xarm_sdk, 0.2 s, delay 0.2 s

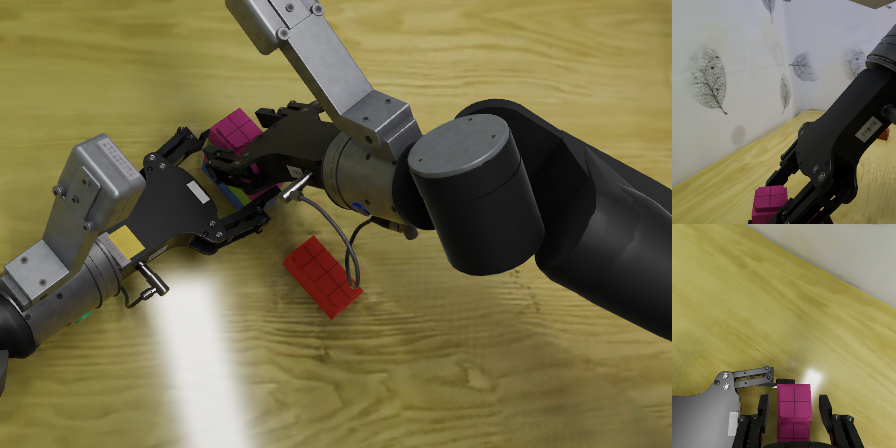R 473 97 79, 50 38 -78, 61 -79 0, 47. L 460 102 50, 61 -78 -16, -79 -62 0, 63. Camera 152 199 713, 35 -24 -90, -8 -97 23
right.set_servo_cartesian([473.5, 97.3, 78.6, 180.0, -38.9, 37.8])
right.set_gripper_position(571)
left.set_servo_cartesian([459.6, 101.9, 49.8, 179.6, -80.7, -51.6])
left.set_gripper_position(759)

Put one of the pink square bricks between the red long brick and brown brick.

right.set_servo_cartesian([474.3, 98.3, 79.9, 180.0, -39.0, 37.8])
right.set_gripper_position(65)
left.set_servo_cartesian([459.6, 101.6, 49.8, 179.5, -80.7, -51.4])
left.set_gripper_position(275)
